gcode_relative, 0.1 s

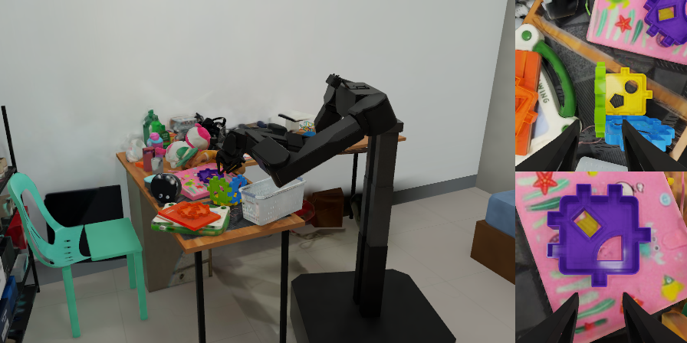R 492 -328 76, 56 -3 -83, 27 -94 22, 44. L 515 -81 158, 33 -26 -91, -63 -77 -1, 42. Camera 573 1720 809, -10 -93 -34, -99 11 0

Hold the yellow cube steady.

T1 G91 G1 X0.0 Y0.0 Z0.0 A0.0 B0.0 C0.0 S43.2
T2 G91 G1 X0.2 Y0.2 Z-0.5 A0.0 B0.0 C0.0 S41.6
